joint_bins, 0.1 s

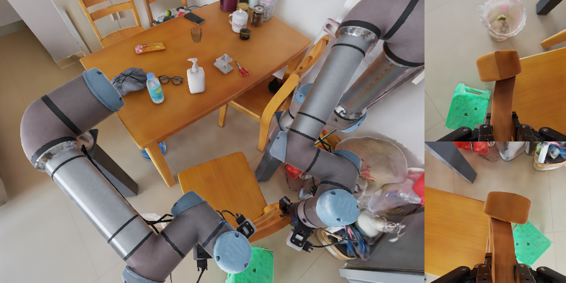R joints 232 -81 117 -123 -95 27, -443 -323 86, 8 4 -100, -90 -43 -9, 25. L joints -50 -42 57 -99 -86 -49, -495 -87 83, 10 0 -99, 99 -2 10, 25. Camera -532 -44 855, 49 -6 -87, -12 -99 0

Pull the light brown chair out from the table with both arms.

129 130 126 129 127 129 0 128 130 126 129 128 128 1
